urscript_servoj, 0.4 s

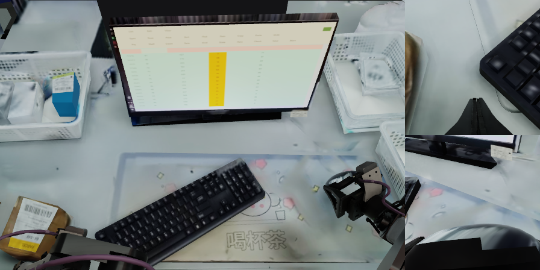R joints -41 79 20 13 -60 -41, 290 -289 103, 83 43 -35, 45 -89 -2, 84. L joints 79 77 26 -41 47 94, 150 359 52, 72 -15 -68, -24 -97 -3, 0. Camera -119 77 883, 59 -2 -81, -3 -100 0
servoj([-0.7210, 1.3821, 0.3552, 0.2252, -1.0554, -0.7152]) # right
rq_move(17) # right
servoj([1.3813, 1.3353, 0.4486, -0.7102, 0.8279, 1.6491]) # left
rq_move(255) # left

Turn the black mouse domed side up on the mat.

servoj([-0.7215, 1.3838, 0.3503, 0.2399, -1.0607, -0.7150]) # right
rq_move(21) # right
